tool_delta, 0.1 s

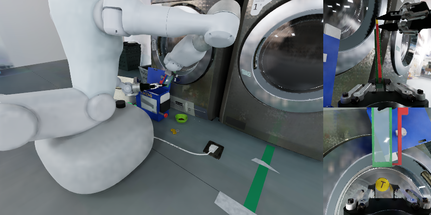R 100 283 1101, 13 32 94, -87 -42 26, 27. L 29 418 1086, 98 -13 -12, -15 -26 -95, 13. Camera 728, 0 49 87, 100 0 0

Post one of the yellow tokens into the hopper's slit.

R501501500500504500494 L500500500500500500487
